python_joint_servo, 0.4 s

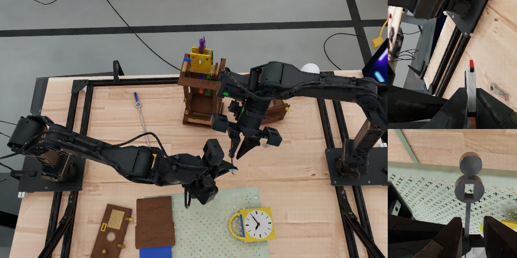R joints -14 100 94 -71 -41 84, -19 -83 246, -59 33 -74, -17 -94 -29, 13. L joints -13 102 76 -2 -23 61, -53 -64 242, 19 -88 -43, -37 34 -86, 4. Camera -287 1 1009, 41 3 -91, -1 -100 -4
right.servo_j([-0.250, 1.739, 1.640, -1.236, -0.709, 1.472])
right.gripper.move(0.013)
left.servo_j([-0.229, 1.778, 1.323, -0.029, -0.396, 1.073])
left.gripper.move(0.004)

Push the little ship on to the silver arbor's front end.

right.servo_j([-0.371, 1.674, 1.664, -1.233, -0.716, 1.277])
right.gripper.move(0.012)
left.gripper.move(0.000)
